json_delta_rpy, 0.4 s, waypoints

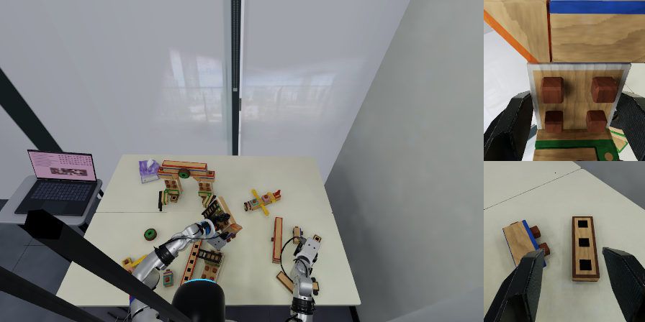R 322 -376 76, 74 -49 -46, -57 -82 -3, 47. L 399 -29 157, 58 -58 -57, -16 60 -78, 63. Camera -62 -68 1000, 68 -4 -73, -3 -100 2

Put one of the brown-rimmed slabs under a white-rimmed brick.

{"right": {"position": {"x": -12.3, "y": -11.3, "z": -17.1}, "rotation": {"roll": 0.1, "pitch": 2.4, "yaw": -4.1}}, "left": {"position": {"x": -0.1, "y": -0.1, "z": 0.0}, "rotation": {"roll": 0.0, "pitch": -0.1, "yaw": -0.1}, "grip": 0.27}}
